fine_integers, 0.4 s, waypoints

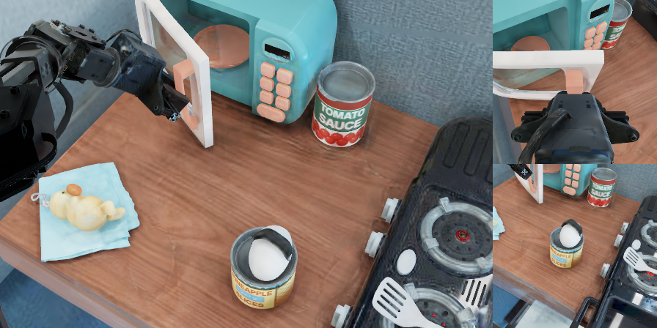R 352 185 94, 60 -27 -75, -41 -91 0, 18. Camera 18 -142 590, 49 33 -80, 56 -83 0
35178,18453,9355,27485,-5844,10260,1776

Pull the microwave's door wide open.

30907,23478,9280,24536,-11393,9149,0
